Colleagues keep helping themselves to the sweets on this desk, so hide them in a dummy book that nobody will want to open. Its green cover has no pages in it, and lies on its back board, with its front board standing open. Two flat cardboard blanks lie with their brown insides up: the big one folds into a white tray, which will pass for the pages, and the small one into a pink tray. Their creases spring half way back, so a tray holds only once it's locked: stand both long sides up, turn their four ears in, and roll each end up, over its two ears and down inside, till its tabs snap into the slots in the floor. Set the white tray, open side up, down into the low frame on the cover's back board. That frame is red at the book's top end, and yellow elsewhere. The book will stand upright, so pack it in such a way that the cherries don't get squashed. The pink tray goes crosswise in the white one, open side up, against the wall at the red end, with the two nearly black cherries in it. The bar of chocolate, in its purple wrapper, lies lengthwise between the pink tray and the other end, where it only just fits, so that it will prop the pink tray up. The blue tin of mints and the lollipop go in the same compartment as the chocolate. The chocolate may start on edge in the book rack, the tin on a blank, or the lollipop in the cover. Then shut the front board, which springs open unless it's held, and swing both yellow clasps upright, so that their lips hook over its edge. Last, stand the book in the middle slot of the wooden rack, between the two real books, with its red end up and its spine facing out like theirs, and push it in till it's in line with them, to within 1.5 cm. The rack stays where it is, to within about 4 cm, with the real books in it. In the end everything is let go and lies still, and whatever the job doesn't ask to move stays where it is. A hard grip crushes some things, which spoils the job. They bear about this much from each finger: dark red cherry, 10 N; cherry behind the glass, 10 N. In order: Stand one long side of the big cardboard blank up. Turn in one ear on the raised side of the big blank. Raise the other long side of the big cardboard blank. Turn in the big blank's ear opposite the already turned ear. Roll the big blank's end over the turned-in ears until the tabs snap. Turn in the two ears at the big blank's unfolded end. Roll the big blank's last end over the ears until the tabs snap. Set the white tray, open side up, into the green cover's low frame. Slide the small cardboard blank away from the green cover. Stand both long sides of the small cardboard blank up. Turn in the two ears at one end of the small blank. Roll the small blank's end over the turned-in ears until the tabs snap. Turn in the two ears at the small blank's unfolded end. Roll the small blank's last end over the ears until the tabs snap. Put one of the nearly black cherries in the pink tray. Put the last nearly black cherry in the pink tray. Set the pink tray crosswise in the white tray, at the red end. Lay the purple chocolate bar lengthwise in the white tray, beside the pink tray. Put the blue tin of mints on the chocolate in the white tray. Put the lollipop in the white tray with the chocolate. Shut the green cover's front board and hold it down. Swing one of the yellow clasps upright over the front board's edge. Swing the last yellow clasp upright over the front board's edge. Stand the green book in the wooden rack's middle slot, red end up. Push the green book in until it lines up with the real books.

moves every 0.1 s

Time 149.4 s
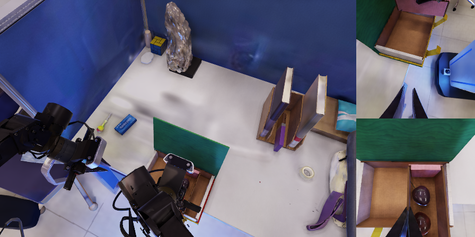C559 R500660292523583551591500459002 L452656303569572488484500401013

R502500499
hold
hold
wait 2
R510507503498500500499
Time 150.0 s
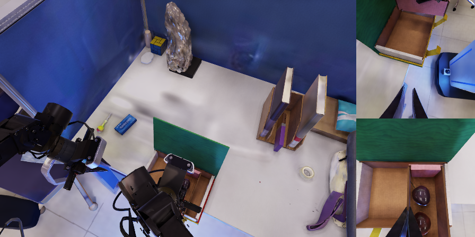C559 R501660291523583551591499459002 L452656303569572488484500401013

R521513507496500500499
R520518508496499500499
R512518506497498501499
R503516504498497501499
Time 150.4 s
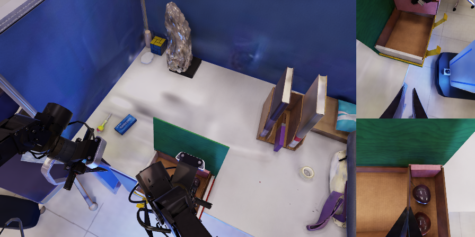C559 R508666294525585547591496458002 L452656303569572488484500401013

R501515505
R501511506501499501499
R501508507503499500499
R499510505507499498499
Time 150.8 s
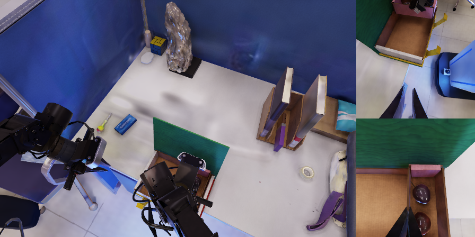C559 R509670296526583549591497458002 L452656303569572488484500401013

R499513502511499495499
R498514500508499497499
R498510502505500500499
R499507503503500501499
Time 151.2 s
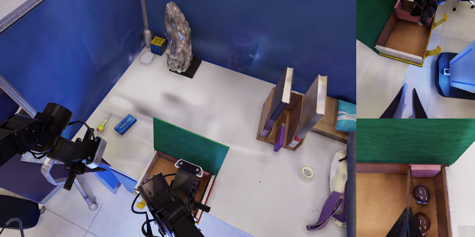C559 R509675295528579555591497459002 L452656303569572488484500401013

R501508501
R502509500
R502508500
R501507501
